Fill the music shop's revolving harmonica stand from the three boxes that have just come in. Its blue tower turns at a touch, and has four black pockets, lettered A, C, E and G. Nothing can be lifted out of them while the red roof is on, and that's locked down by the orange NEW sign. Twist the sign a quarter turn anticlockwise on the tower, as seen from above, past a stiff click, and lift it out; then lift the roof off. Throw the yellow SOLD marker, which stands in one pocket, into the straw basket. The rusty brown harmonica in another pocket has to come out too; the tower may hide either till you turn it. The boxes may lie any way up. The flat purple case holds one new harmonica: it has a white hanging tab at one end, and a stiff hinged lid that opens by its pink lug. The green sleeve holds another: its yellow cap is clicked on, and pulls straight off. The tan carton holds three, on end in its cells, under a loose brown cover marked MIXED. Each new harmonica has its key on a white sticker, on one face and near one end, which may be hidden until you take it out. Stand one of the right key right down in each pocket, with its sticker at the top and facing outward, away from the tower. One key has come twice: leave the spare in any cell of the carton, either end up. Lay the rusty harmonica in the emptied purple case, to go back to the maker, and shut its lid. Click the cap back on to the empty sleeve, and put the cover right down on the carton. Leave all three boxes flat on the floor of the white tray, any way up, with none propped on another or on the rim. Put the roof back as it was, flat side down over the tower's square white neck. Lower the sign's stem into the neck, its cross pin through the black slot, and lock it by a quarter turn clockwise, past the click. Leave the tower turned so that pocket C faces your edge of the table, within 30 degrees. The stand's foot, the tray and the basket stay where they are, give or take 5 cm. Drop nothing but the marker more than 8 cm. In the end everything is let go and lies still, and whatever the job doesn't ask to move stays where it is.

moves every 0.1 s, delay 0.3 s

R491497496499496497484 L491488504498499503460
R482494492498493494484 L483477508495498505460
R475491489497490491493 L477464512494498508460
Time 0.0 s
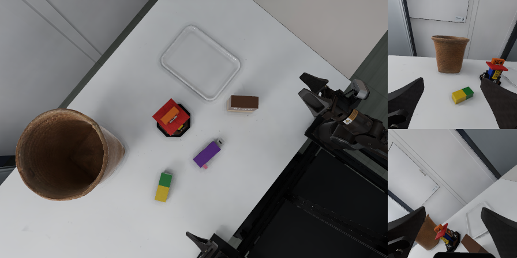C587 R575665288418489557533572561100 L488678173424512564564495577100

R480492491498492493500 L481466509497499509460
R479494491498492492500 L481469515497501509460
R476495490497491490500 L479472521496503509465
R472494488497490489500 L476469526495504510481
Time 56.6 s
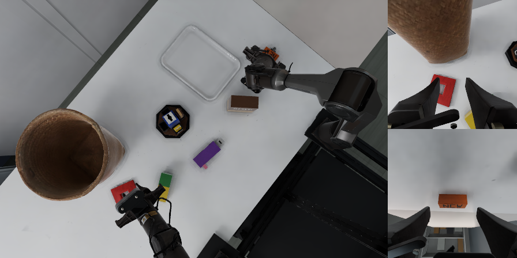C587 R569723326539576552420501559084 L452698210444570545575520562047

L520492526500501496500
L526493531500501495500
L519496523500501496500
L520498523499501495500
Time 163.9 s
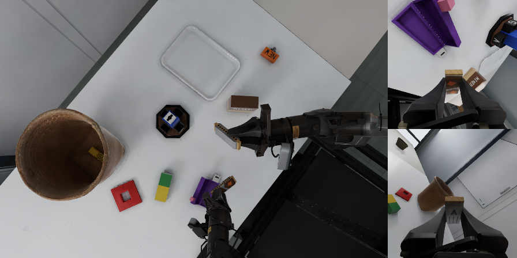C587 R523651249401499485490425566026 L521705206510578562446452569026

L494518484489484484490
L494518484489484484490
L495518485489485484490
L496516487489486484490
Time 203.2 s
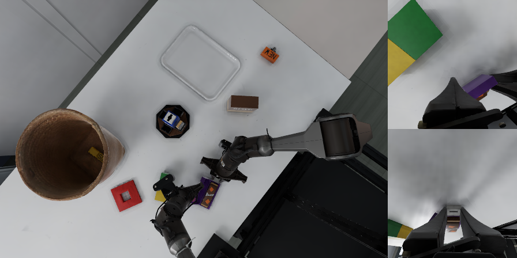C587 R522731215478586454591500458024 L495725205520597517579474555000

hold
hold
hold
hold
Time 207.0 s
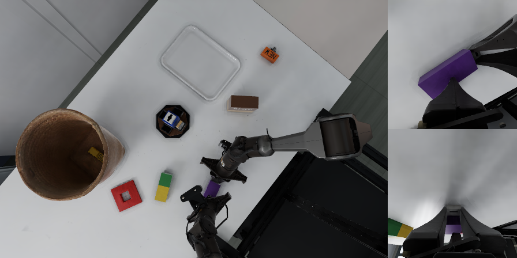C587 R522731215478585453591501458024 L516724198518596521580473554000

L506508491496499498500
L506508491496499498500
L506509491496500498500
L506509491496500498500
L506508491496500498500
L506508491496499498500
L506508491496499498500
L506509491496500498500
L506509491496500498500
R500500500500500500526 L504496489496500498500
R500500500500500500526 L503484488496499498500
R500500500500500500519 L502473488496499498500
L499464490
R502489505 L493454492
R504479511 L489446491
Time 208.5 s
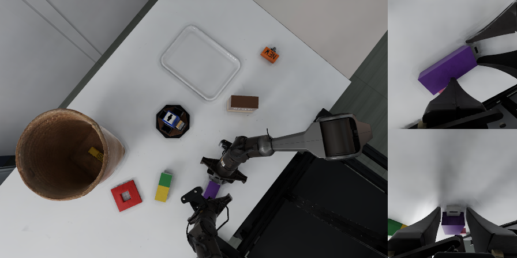C587 R522731215478586453591501458047 L517722196519596519580474554000

R503472505500500500522 L491461492
R501471499500500499522 L495479494
R499475494499500499510 L498492496
R497478493 L497495499
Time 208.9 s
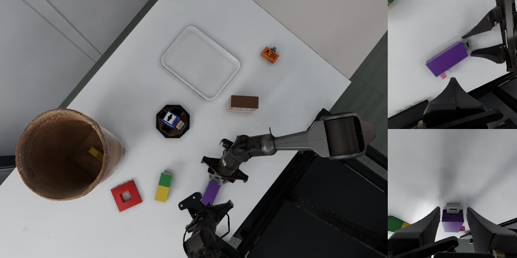C587 R523728216477586454591502459054 L516708194520596518580474554000

R496485490 L497495500
R495491489 L497495500
R495494488 L497495500
R495496489 L497495500
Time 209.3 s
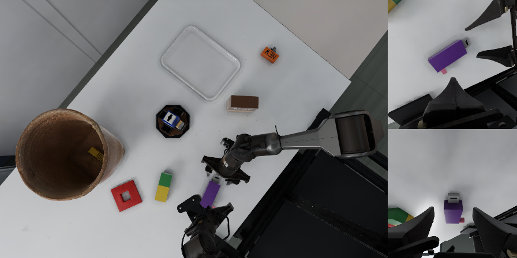C587 R523722216478586454591501458069 L516706193520596517580474554000

R495499489 L497495500
R494501490 L498496500
R495501492 L498497500
R496500495
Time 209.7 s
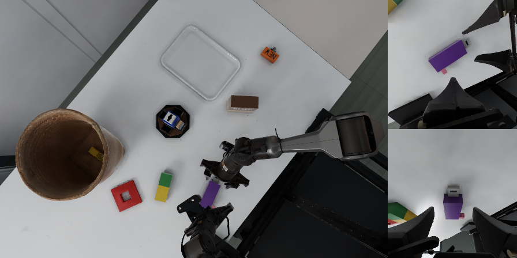C587 R522720213477586454591502458069 L515706193520596517580474555000

R496499497
R496499497
R497499497
R497499498
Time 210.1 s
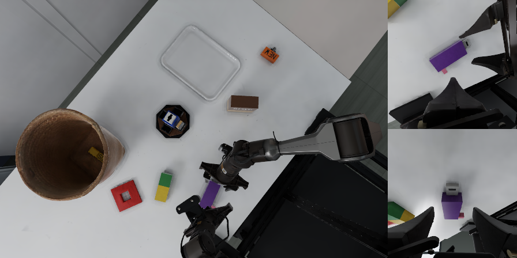C587 R521721211478586453591501458069 L515705193520597517579474555000

R497499498
R497499498
R497499498
R497499498
R497499498
R497499498
R498499498
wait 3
R497507497
R496512494500501499500
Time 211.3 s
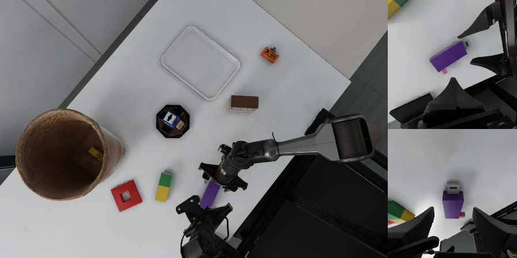C587 R520721211478586453591501458069 L515705193520597517579474555000

R496511494
R496510493
R495508494
R496508494
R497505496
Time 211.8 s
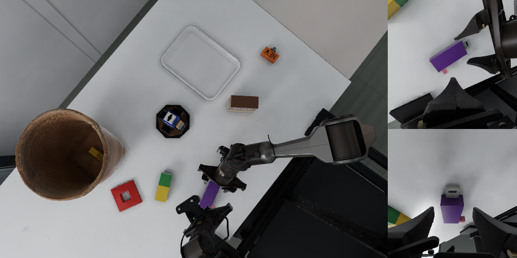C587 R520725209479586454591500459069 L515705193520597517579474555000

R497504496
R497505495
R496506495
R496506495
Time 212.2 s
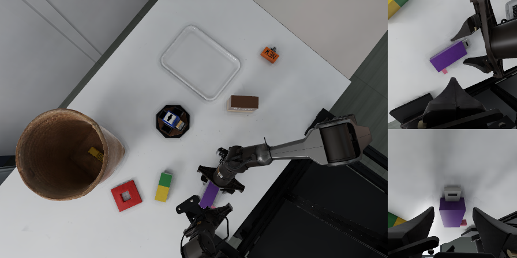C587 R520727208479586454591499458069 L515705193520597517579474555000

R497504496
R498501497
R498500498
R499499499
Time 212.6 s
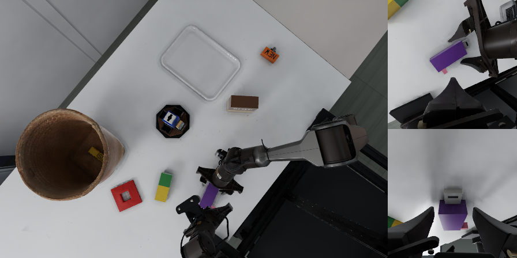C587 R519730207479586454591499457069 L515705193520597517579474555000

R498499499
R499499499
hold
hold
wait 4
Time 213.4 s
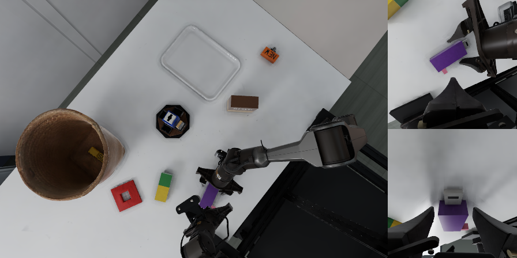C587 R519730206479586454591499457069 L515705193520597517579474555000

R500500500500500500460
R500500500500500500460
R500500500500500500460
R500500500500500500460
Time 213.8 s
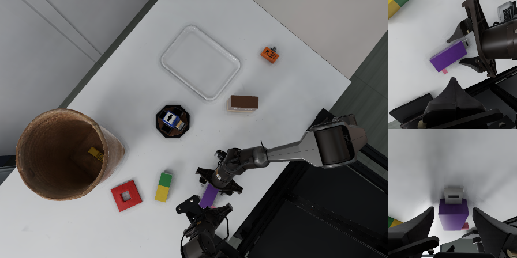C587 R518730206479586454591500458062 L515705193520597517579474555000

R500500500500500500460
R500500500500500500460
hold
hold
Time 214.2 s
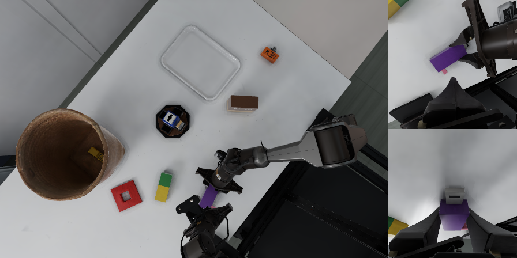C587 R518730206478586454591500458042 L515705193520597517579474555000

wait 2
R501487500
R501475500
R500465516500503500490
R499457532499504501490
R498460541499506501490
R499467545500507501490
R502474544500507499490
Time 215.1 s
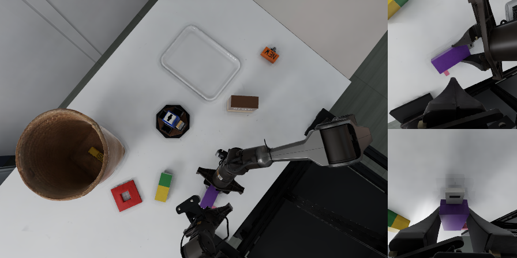C587 R519724208478586454590500457042 L515705193520597517579474555000

R504482530500504499490
R504483531500505499490
R503481534500505499490
R503479541500507499490
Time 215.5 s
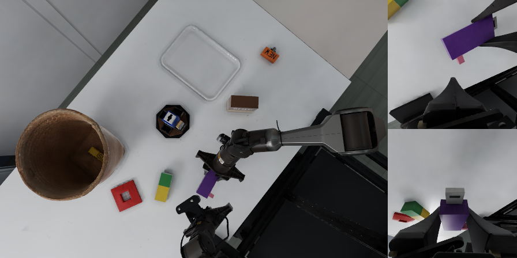C587 R517715221474586455587501451042 L515705193520597517579474555000

R502482532500505499490
R501482532500505500490
R500480535500506501490
R499477541500507501490
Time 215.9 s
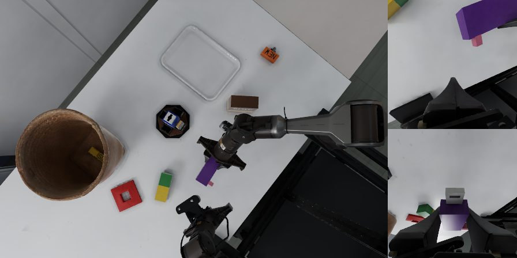C587 R517710232472586457584500446042 L515705193520597517579474555000

R498480532500505501490
R498481532501506501490
R499481536501506501490
R499479543500508501490
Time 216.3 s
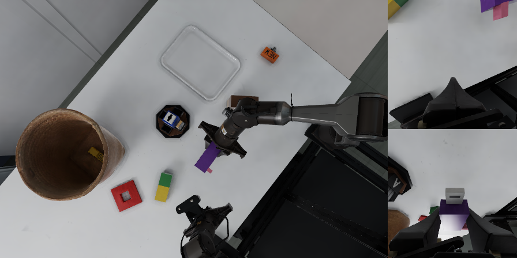C587 R517706242470586459580499441042 L515705193520597517579474555000

R499482533500506501490
R500483533500506501490
R500483536501507501490
R499482543501508501490
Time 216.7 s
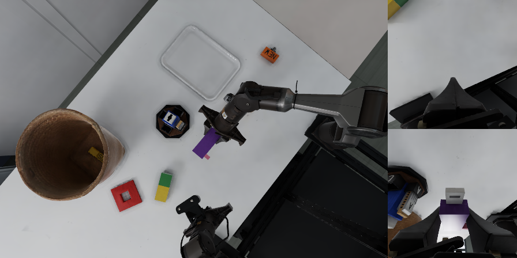C587 R516703254467586461576500435042 L515705193520597517579474555000

R499486534501506500490
R500488534500507500490
R500492537500508499490
R499492544500510499490
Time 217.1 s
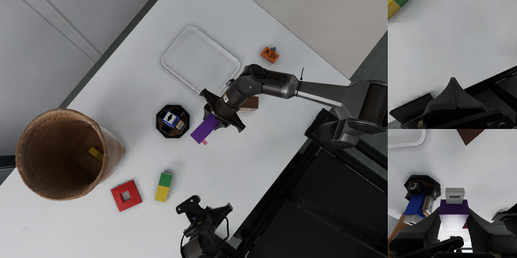C587 R515699265463586464571501430042 L515705193520597517579474555000

R500494534500508499490
R500495534500508499490
R499496537499509499490
R498495544499510499490
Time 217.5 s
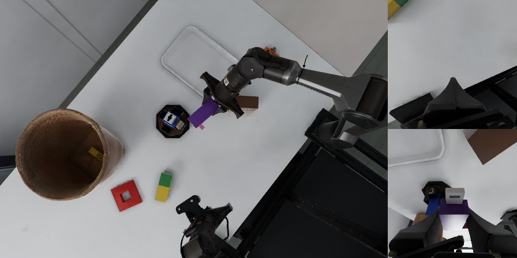C587 R514696277460585467565502424042 L515705193520597517579474555000

R500496535500508499490
R500498535500509499490
R499499537499510499490
R498500544499511499490
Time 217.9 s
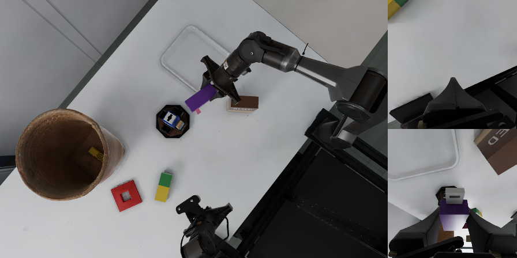C587 R512695288457585471558502419042 L515705193520597517579474555000

R500499535500509499490
R500502534500509499490
R498505536500510499490
R497507543499512499490
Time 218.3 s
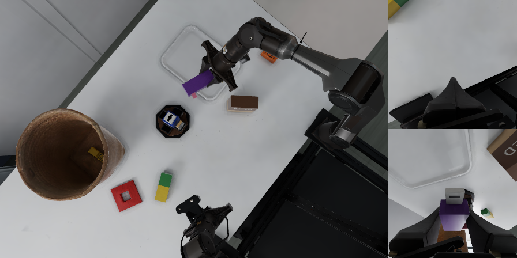C587 R511696300454585475550502414042 L515705193520597517579474555000

R499505534500510499490
R499508533500511499490
R496512535500512500490
R494516540500514500490
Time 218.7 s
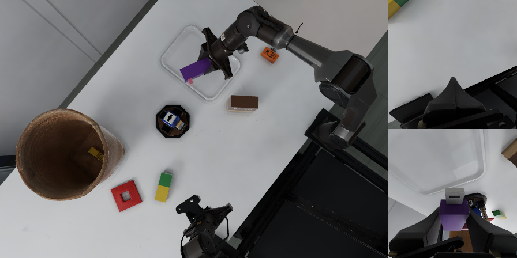C587 R509699311453586479542501409042 L515705193520597517579474555000

R497511534501511500490
R496514531501511500490
R495517529501511501490
R494520528501512501490
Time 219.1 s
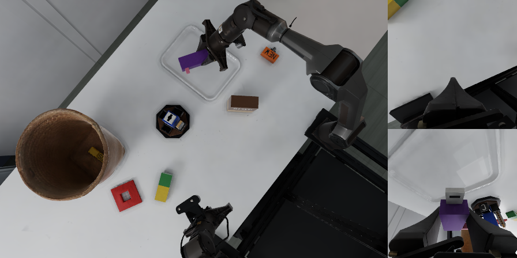C587 R508705320452586483532499405042 L515705193520597517579474555000

R496518526501511501490
R497509520501508501490
R498506515501506501490
R498505512501505501490
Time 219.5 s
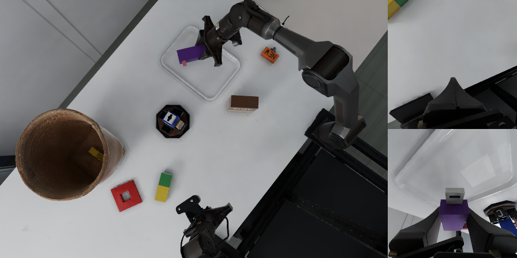C587 R506713327451586488522499403042 L515705193520597517579474555000

R499506511501505501490
R499506510501504501490
R500505509501504501490
R500505507500504501490
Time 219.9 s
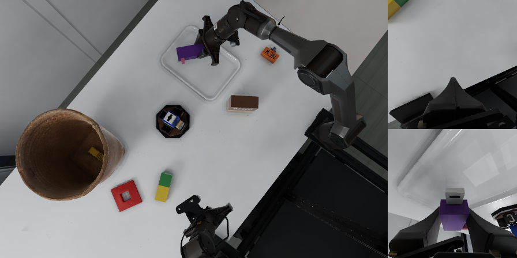C587 R505717330451587490518499402042 L515705193520597517579474555000

R500505506500503501490
R501506506500503501490
R501504505
R501501504
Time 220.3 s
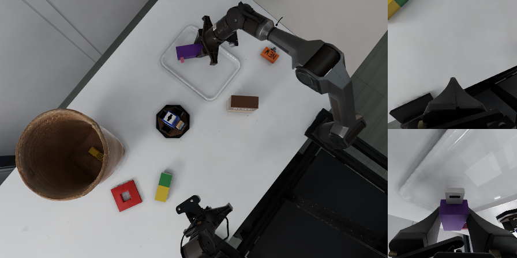C587 R505720331451587492516500401042 L515705193520597517579474555000

R501498504
R501497504
R502497504
R502497504
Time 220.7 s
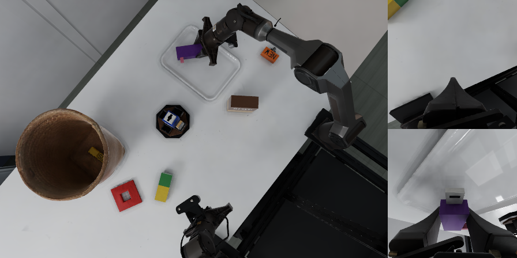C587 R504722332450587493514500401042 L515705193520597517579474555000

R501497504
R502497504
R502497504
R502497504
R502497504
R502497504
R501497503
R501497503
R500497502
R500497501
R500497501
R500497501
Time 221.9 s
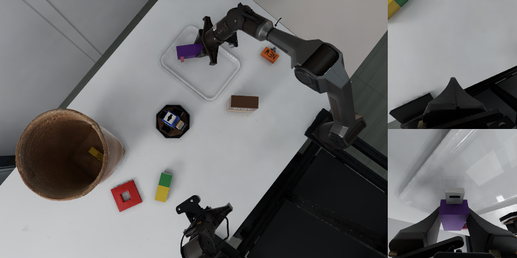C587 R505722332450586493513500401042 L515705193520597517579474555000

R500497501
R500497501
R500497501
R500497501
R500497501
R500497501
R500503501
R499507501
R499510501
R500511501
R500512500
R500512500
R500512500
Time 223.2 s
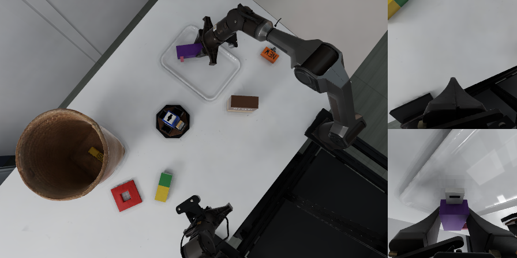C587 R505724333449586494513501401042 L515705193520597517579474555000

R500512500
R500509499
R501507499
R500504499
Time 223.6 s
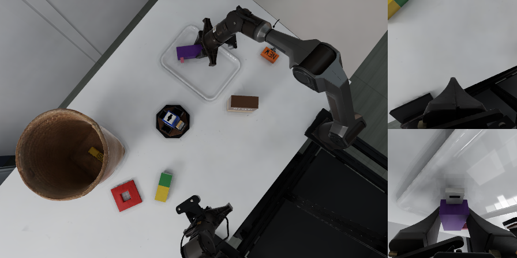C587 R504727333449586494513501401042 L515705193520597517579474555000

R500503499
R500503500
R500503499
R500503499
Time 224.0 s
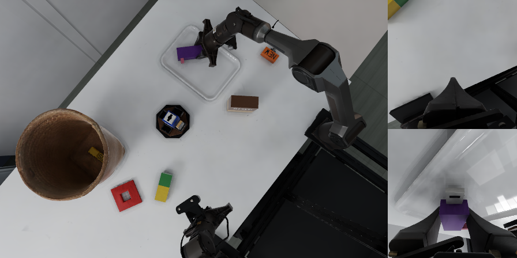C587 R505728333449586494513500401042 L515705193520597517579474555000

R500503500
R500503499
R500503499
R500503500
R500503499
R500503499
R500503499
R500503499499500500529 L495502500500493497540
R500503499499500500529 L489503500499485495540
R500502500500500499524 L486505500498479492540
R501503500500500499505 L485506501498477490530
R506495500 L485506501498476490516
R511487501 L485506501498476490506
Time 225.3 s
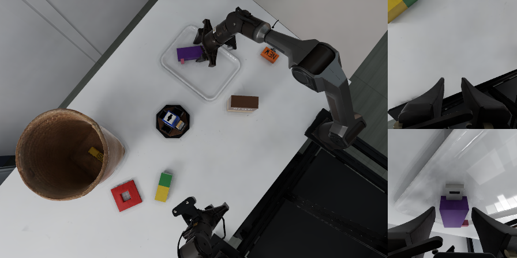C587 R504728332449586494512500401067 L512705193520596519573473562039

R515480501 L485506502498476490500
R517476501 L485506502498476490500
R513484499 L485505502498476490500
R509494497 L484505502498476490500
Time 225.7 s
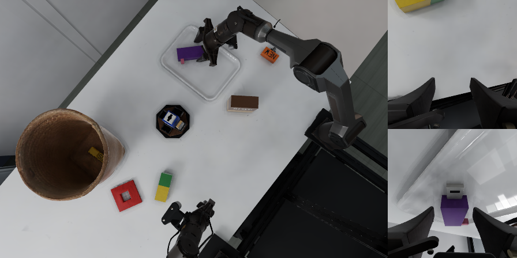C587 R505726333448585495512501401070 L507706192523595523551468580063

R506500496499499497500 L484505502498476490500
R506502495499499497500 L484506502499476489500
R505502495 L484506502499476489500
R504501496 L484506503499476490500
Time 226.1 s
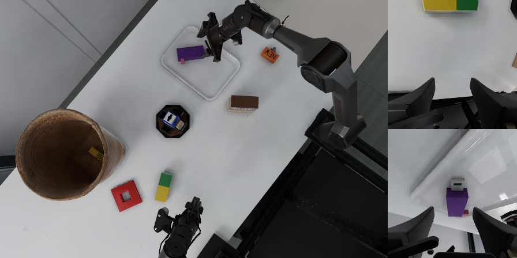C587 R508720335447585496511502401070 L501708192525593527525466591063

R504501496 L484505503498476490500
R503501496 L483505503498476490500
R503501496 L482506502498476491500
R503501496 L482506502499476491500
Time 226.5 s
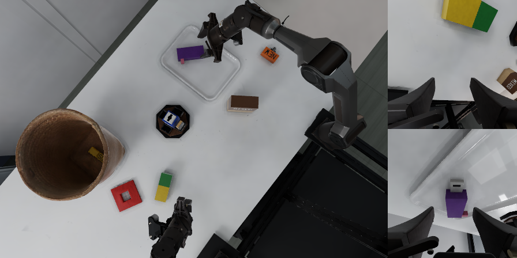C587 R508720334448585496511502401070 L496709192527590533496467594063

R503501496 L482506502499475491500
R503501496 L481506503499475491500
R503500497 L480506503498475491500
R502500497 L480506502498475491500
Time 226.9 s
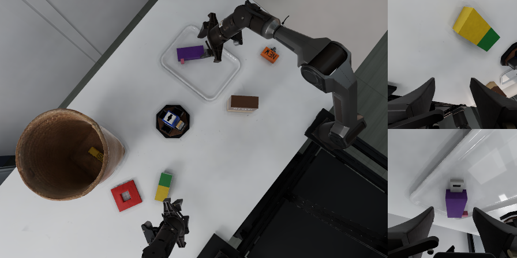C587 R508720334448585496511502401070 L491711192527589538469471590063

R501500498 L480506502498475491500
L481507502499475491500
L481507502499475491500
L481506502499475491500
